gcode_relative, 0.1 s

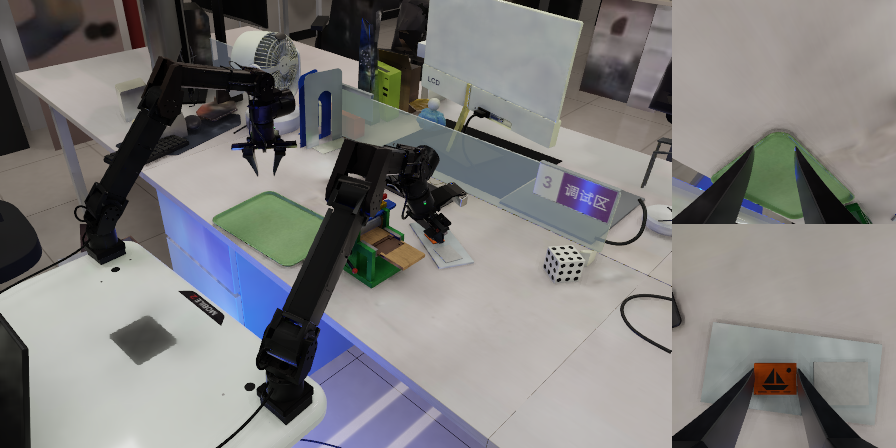R 560 -214 18, 40 -18 -90, -42 -91 -1, 43. L 442 252 62, -1 -1 -100, 75 -66 0, 40. Camera -377 -765 754, 61 57 -55, 68 -73 0

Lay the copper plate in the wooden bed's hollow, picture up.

T1 G91 G1 X-1.1 Y0.3 Z8.5 A0.2 B0.2 C0.1 S0.0
T2 G91 G1 X0.0 Y0.0 Z0.0 A0.0 B0.0 C0.0 S41.0
